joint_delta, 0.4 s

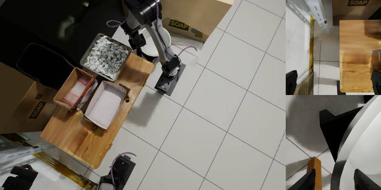R joints -22 134 58 -17 9 18, 272 -452 272, -12 -12 -99, -63 -76 17, 45. L joints 13 75 91 -79 6 12, 277 358 714, 48 0 -88, 0 -100 0, 90. Camera 5 -1 1260, 8 -16 -98, -88 -47 0

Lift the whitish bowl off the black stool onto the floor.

R500500501499500500455
